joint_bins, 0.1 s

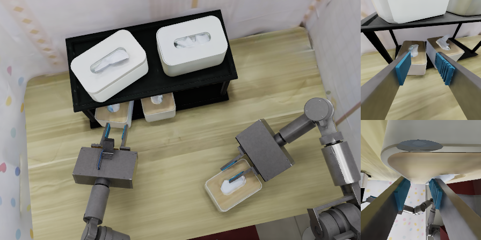R joints 127 -99 94 58 46 -105 -95, 306 -131 83, -24 79 -56, -96 -29 0, 31. L joints -76 -96 130 -102 42 34 -32, 491 144 144, 86 -31 -41, -34 -94 0, 41. Camera 210 37 1063, 27 -7 -96, -25 -97 0

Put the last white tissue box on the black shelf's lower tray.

128 128 128 128 129 128 128 0 128 128 128 128 128 128 128 141
